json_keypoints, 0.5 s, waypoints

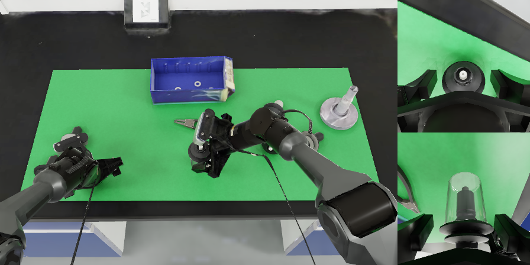R 386 -4 76, 13 62 -77, -97 22 2, 81. L 332 271 38, 29 16 -94, -44 90 1, 82. Camera -2 -5 849, 50 1 -87, 0 -100 -1
{"right": {"points": [370.4, -78.2, 169.2, 435.1, -14.9, 75.6, 336.5, 7.8, 77.4]}, "left": {"points": [296.9, 252.7, 151.0, 309.2, 317.1, 38.4, 354.0, 225.8, 37.0]}}

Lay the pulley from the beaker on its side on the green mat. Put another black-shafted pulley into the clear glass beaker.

{"right": {"points": [368.0, -74.3, 171.8, 432.7, -9.8, 78.7, 332.8, 11.3, 79.9]}, "left": {"points": [296.7, 253.7, 150.9, 308.7, 317.4, 37.8, 355.4, 226.7, 37.7]}}
